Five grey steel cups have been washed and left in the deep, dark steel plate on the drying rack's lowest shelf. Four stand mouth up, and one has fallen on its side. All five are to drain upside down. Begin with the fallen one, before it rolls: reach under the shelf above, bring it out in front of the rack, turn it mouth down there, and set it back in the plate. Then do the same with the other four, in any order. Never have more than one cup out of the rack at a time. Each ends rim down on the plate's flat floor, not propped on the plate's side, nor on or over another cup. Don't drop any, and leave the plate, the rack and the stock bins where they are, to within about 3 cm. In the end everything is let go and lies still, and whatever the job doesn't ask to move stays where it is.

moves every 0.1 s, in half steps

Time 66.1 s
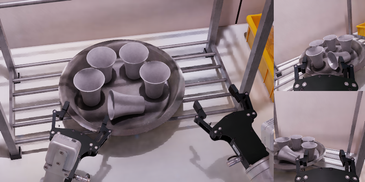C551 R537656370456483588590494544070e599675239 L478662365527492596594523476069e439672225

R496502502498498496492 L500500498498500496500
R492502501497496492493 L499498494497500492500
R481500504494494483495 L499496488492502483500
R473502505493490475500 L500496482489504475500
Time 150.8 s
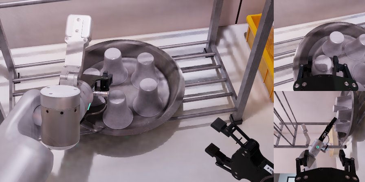C551 R532651345429500571500600500069e619667230 L478670396507557582600500491047e439639270

L499496492
L495486477
L492478465
L484476450500498498519
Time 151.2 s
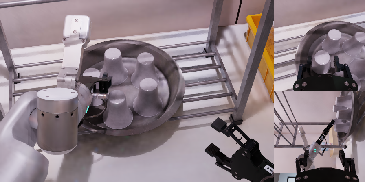C551 R532651345429500571500600500069e619667230 L478666390507557582600500491053e436641267

L479476439500496498519
L479488451500498500512
L488486450
L487480438498500502500
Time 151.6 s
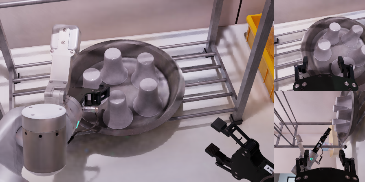C551 R532651345429500571500600500069e619667230 L475663381507557582600500492068e430644261

L489478438
L489478438500502502500
L489478438
L488480446
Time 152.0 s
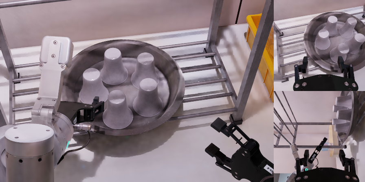C551 R532651345429500571500600500069e619667230 L473657368507557582600501491068e424646255

L493490471
L494494479
L495492475e479488488
L493492477e477484487
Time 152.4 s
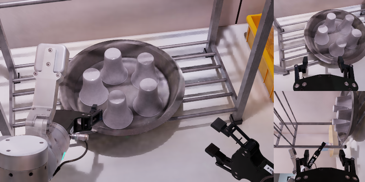C551 R532651345429500571500600500069e619667230 L473655362507558581600500491068e421646251

L491490487
L495490489
L495490487
L493492487
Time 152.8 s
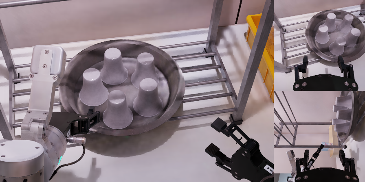C551 R532651345429500571500600500069e619667230 L472653359507557582600501491068e419644250

L493496487e483486492
L496496485e483484492
L491490489
L495492491
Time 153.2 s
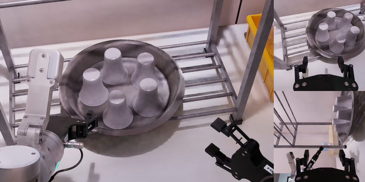C551 R532651345429500571500600500069e619667230 L472652357507558581600501491068e417643249

L495494491
L497496494
L496498498
hold
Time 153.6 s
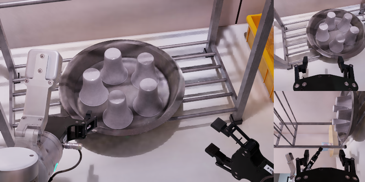C551 R532651345429500571500600500069e619667230 L472651356507557582600501491068e416642248

hold
hold
hold
hold
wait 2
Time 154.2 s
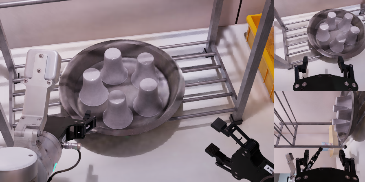C551 R532651345429500571500600500069e619667230 L471651356507557582600501491068e416642248

hold
hold
hold
hold
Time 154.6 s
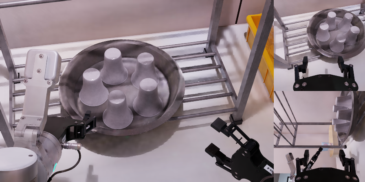C551 R532651345429500571500600500069e619667230 L471651356507557582600501491068e416642248

hold
hold
hold
hold
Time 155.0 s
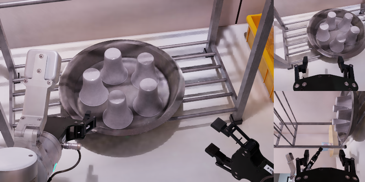C551 R532651345429500571500600500069e619667230 L471651356507557582600501491068e416642248

done
